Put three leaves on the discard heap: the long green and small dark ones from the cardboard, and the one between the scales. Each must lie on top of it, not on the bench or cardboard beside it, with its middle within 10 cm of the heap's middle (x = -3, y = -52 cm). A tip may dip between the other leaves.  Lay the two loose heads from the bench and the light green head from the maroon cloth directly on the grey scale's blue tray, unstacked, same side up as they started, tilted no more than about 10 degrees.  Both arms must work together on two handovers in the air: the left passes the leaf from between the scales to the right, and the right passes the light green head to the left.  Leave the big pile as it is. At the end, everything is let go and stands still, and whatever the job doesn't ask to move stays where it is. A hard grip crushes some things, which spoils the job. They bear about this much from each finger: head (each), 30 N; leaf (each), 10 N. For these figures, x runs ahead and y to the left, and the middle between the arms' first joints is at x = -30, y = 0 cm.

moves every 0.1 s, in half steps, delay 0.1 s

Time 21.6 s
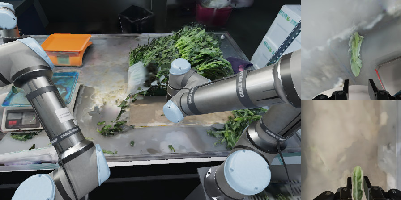C550 R529674376500600499501499400022 L311649437485593466591500460033

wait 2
R500500500502500500492 L501528506500500500509
R502500500502500500492 L502556513500498500509
R502500500502500500492 L502574514500498500509
L504588511498498500509
R500478500 L503572507
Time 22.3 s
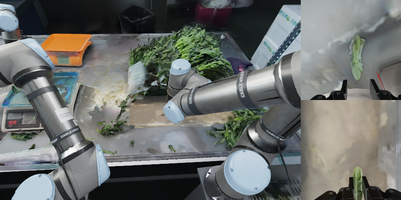C550 R530674376500600500501500400015 L311653438485593466592500460040

R498454500 L504552503
R498422500 L502534500
R496396501 L502520500
R498398502 L502514500
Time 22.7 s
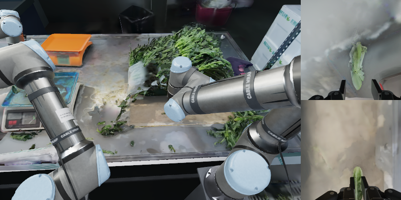C550 R530670376500600500501500400014 L311659438485593466592500460042

R498408500 L502512498
R498436500 L502510498
R500460500 L500506498
R500478500
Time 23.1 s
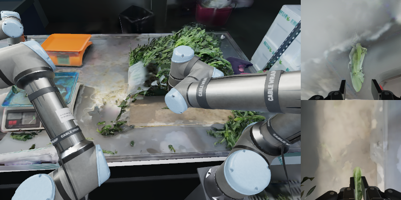C550 R529659376500600500501500400014 L311660438485593465592500460042

R500488500
R500494500
R498496502
hold
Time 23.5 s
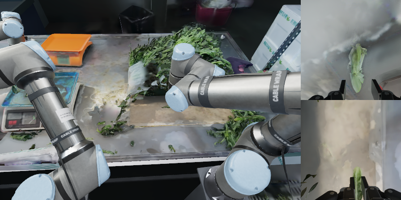C550 R529657376500600500501500400014 L311661438485593465592500460042

hold
hold
hold
hold
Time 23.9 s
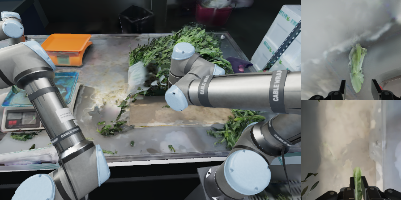C550 R529657376500600500501500400014 L311661438485593465592500460042

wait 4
R523486498500498500500 L498518500
R543470497 L498538498
R594460496500494500500 L495562491
R639454496500494500500 L495582485
R678458494500492500500 L495582483
R702462492500494500500 L493574481
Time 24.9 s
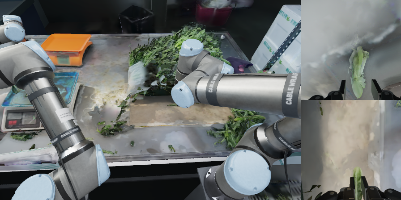C550 R538653376500600500503500400014 L311666438485593466592500460042

R717470491500494500500 L496554485
R723476490 L498536489
R727484489498494500500 L499524494
R730490487 L501514496
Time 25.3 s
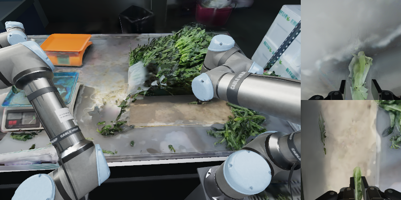C550 R564649376500600500505500400014 L310672436485593466592500460042

R730496487498494500500 L501510496
R730498487 L500508498
R727504489500494500500 L500508498
R727510489 L500506498
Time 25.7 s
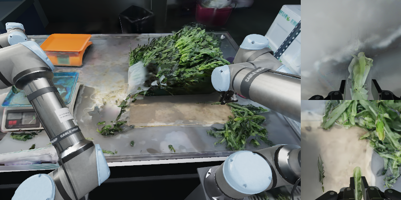C550 R591648375500600500507500400014 L310673436485593465592500460042

R717524489502494500500
R707534487502494500500
R662554489500494500500
R619572490
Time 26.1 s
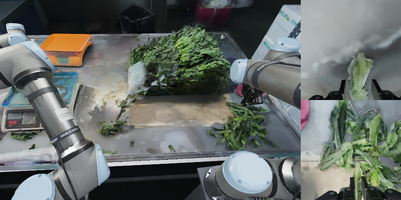C550 R617651374500600500510500400014 L310674435485593465592500460042

R574576493
R543576495
R521558496
R511538496
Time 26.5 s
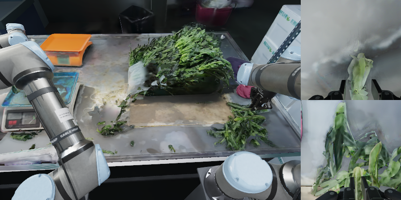C550 R628659373500600500511500401014 L310674435485593465592500460042

R505522497
R503510496
R502506498
hold
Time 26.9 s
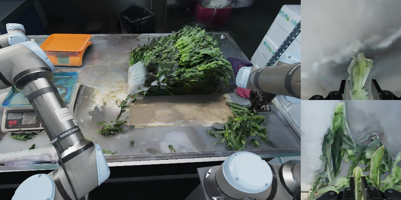C550 R629662373500600500511500401014 L310674435485593465592500460042

hold
hold
hold
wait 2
R498498500500498500513 L500498502502500500509
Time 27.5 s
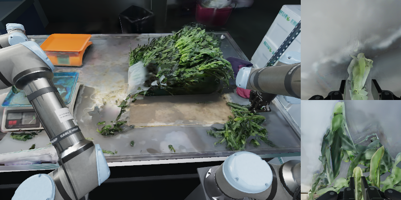C550 R629663373500600500511500401014 L310674435485593465592500460042

R498498500500498500513 L500498502502500500509
R498498500500498500513 L500498500502500500509
R498498500500500500513 L500500500500500500509
R500498500502500500505
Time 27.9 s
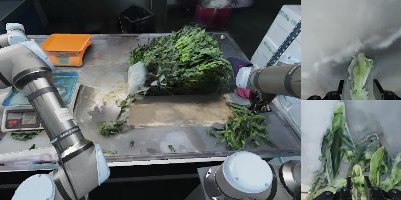C550 R629663373500600500512500401025 L310674436485593466592500460049

hold
hold
hold
hold
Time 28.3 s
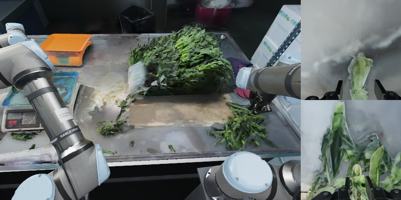C550 R629663373500600500512500401027 L310674435485593466592500460051

hold
hold
hold
R500476500
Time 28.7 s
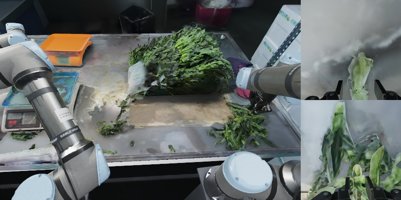C550 R629663373500600501512501401027 L310674435485593465592500460051

R500452500
R500418500
R500390500
R500392500 L500498500500500500492
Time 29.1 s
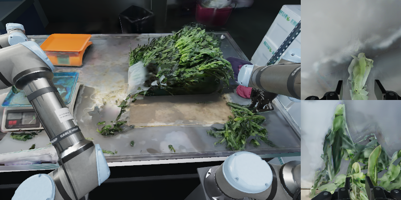C550 R629658373500600500512500401027 L310674435485593465592500460051

R500402500 L500498500500500500492
R500430500 L500498500500500500492
R500456500
R500474500
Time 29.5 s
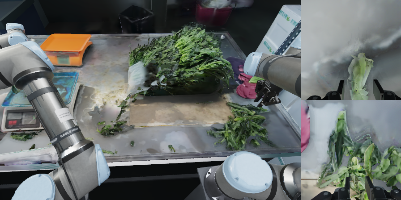C550 R629646372500600500512500401027 L310674435485593465592500460045

R500486500
R500492502
R500496502
hold
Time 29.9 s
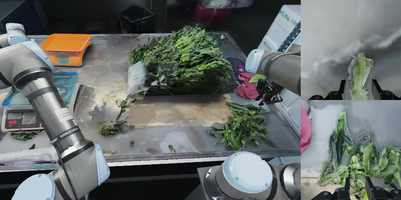C550 R629644372500600500512500401027 L310674435485593465592500460043

hold
hold
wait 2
L502500500500500500490
L502502502500500500490
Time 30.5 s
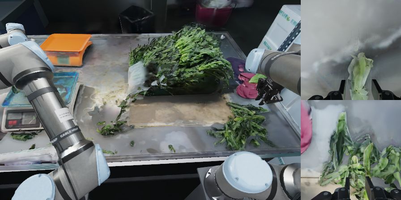C550 R629644373500600500512500401027 L310674435485593465592500460043

L502502502500500500490
hold
L500502502500500500495
hold
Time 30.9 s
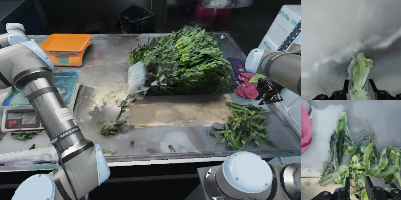C550 R629644373500600500512501401027 L310674436485593465592500460033

hold
L500504498
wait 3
L500502498500500500508
L500500500500500500508
L500500500500500500508
L500498500500500500508
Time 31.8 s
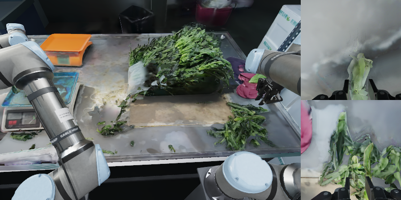C550 R629644373500600500512500401027 L310674436485593465592500460035

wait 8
L498500500
L498502498
L497504495
L497504495
L497506495
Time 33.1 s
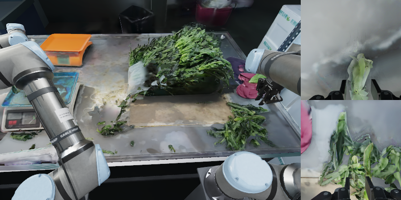C550 R629644373500600500512500401027 L310675435485593465592500460041

L499504496
L498502498
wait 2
L498502498500500500492
L499502496500500500492
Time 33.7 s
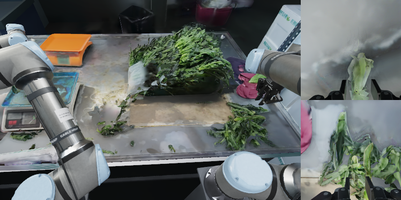C550 R629644373500600500512500401027 L310675435485593465592500460041

L500502498500500500492
hold
hold
hold
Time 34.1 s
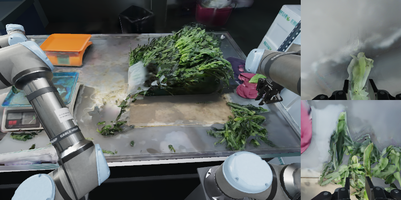C550 R629644373500600500512500401027 L310675435485593465592500460033

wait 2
L502488502
L501474504
L503466507
L503460509
L503468507
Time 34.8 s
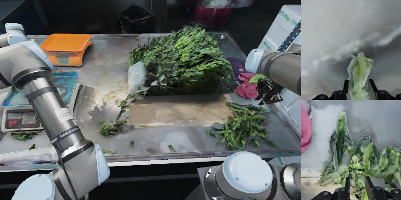C550 R629644373500600500512500401027 L310673435485593465592500460033

L503478505
L502486502
L502492502
L502496502
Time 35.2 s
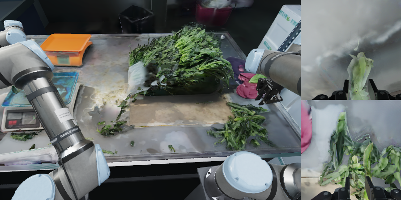C550 R629644373500600500512500401027 L310670435485593465592500460033

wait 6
L500474500
L500446502
L508394501
L518352501500500498500
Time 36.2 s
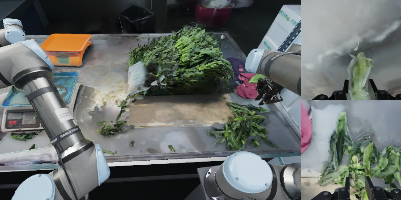C550 R629644373500600500512500401027 L310667436485593465592500460033

L553330487499496494500
L586324472500494490500
L619330458498492486500
L641338447499490484500
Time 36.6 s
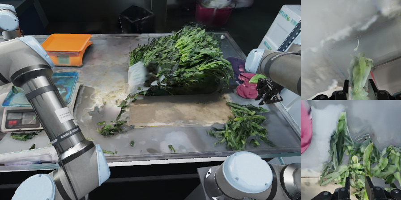C550 R629644373500600500512500401027 L315648435488593465592498461033

L659352440497488481500
L671362436496486479500
L682376432496486479500
L689386429496486477500
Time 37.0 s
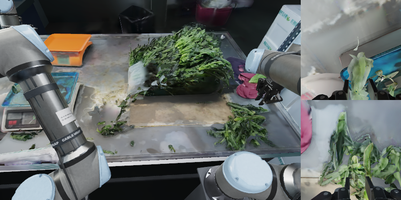C550 R629644373500600500512500401027 L334629428496593464594491466033

L697402427496486477500
L702414425496484475500
L708430424496484475500
L710442423495484473500
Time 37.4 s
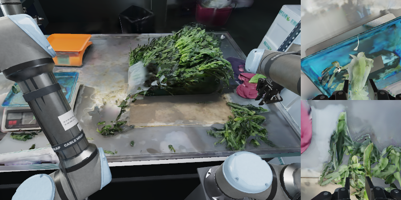C550 R629644373500600500512500401027 L357616420507593463594481472033

R476492498502494502490 L715460421495484473500
R452484496503490505490 L717472422495482473500
R404470493507480509490 L718486422495482473500
R360458488508470512490 L718498422495482473500
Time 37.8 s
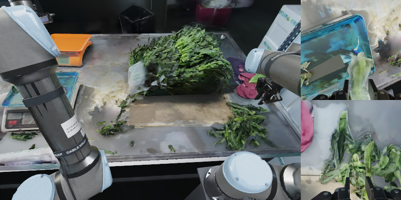C550 R626643373499600502514502401021 L386610410522590462593469480033

R328448486511462516500 L721508420495482473500
R306440485513458518500 L718518422495482473500
R294436485515454521500 L718524422497482471500
R288434484517454521500 L718530422497482471500
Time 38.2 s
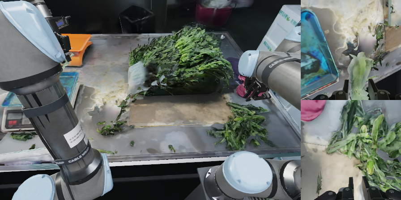C550 R608637372493600506527507404017 L409611402533587463590459486033

R285434485516452523500 L718532422495482471500
R285432487516450523500 L718534422495482471500
R285432487516450523507 L718532422495482471500
R285430489516448523507 L718530422495482471500
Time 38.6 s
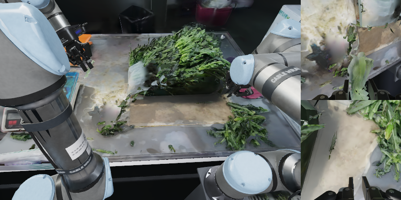C550 R579627371480597511546519414017 L439614392548580465585447495033

R285430489518446525507 L717522422495480471500
R282428491518444525507 L717514422495480469500
R282424493520442528500 L699504427495482471500
R282424495522440528500 L684496432495484473500
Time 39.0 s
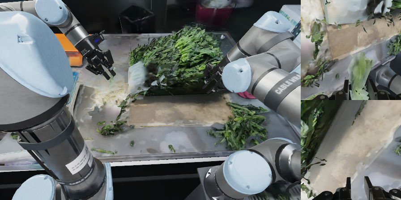C550 R557620370470594512560529426024 L462617384559574467579438501033

R284422495523434530500 L647492446496486479500
R283424497525430533500 L615490457497490483500
R287424498528422535500 L576492471498492489500
R289426498530414540500 L546496482499496494500
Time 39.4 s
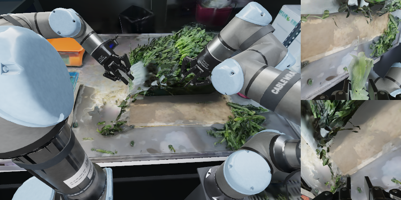C550 R531611370455589511573544447024 L481616377567567470572431507033

R318436499533406542500 L524498490
R346446498535400545500 L511500496
R377480497532414540500 L505502497
R397512494527430533500
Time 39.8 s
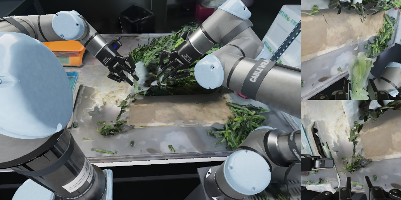C550 R508603370438578501577561483024 L485615376569566471571430508033

R420532494518454523500
R434544493510472514500
R455538492505484507500
R471528493502492502500
